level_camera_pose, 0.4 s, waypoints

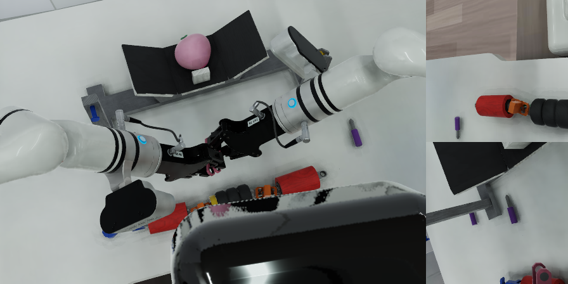R 2 794 298, -74 65 -16, 67 73 -13, 13. L -5 785 272, 62 77 16, -75 64 -17, 26. Camera 922, 0 93 37, 100 0 0
R501699325426565484567573487013 L499696318562577516425564483026

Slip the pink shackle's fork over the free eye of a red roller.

R503699325428568484570569482000 L495692317562577516425564483026
